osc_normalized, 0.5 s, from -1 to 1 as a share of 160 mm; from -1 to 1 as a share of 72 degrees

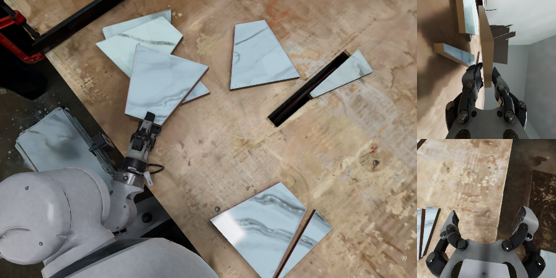R 453 -343 164, 78 21 -59, 28 -96 2, 121. L 186 382 87, 76 65 -2, 2 1 100, 18. Camera 180 129 753, 14 18 -97, 82 -57 2

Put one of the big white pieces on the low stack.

[0.000, 0.000, 0.000, 0.000, 0.000, 0.000, -1.00, 0.110, 0.792, 0.093, -0.033, 0.064, -0.183, 1.00]
